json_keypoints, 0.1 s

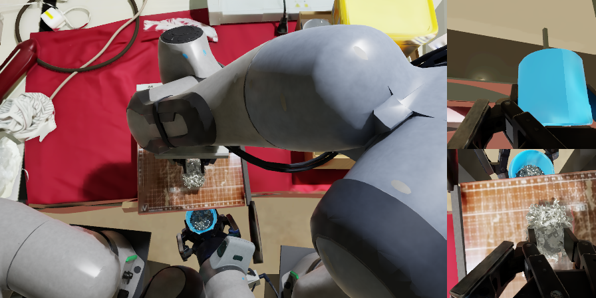R 220 64 86, -38 -3 -92, -12 99 1, 35. L 123 41 -12, 67 34 -66, -45 89 0, 72. Camera -1 -26 907, 31 3 -95, 10 -100 0
{"right": {"points": [266.3, 67.9, 197.0, 223.8, 36.3, 85.9, 217.1, 91.2, 86.6]}, "left": {"points": [41.8, 0.6, 67.4, 102.0, 81.9, -11.9, 143.2, -0.1, -11.6]}}

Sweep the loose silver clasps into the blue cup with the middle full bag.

{"right": {"points": [324.7, 89.4, 193.1, 277.5, 72.5, 83.6, 274.7, 92.3, 83.6]}, "left": {"points": [39.6, 15.7, 67.6, 108.8, 78.9, -11.6, 131.8, 32.9, -11.5]}}
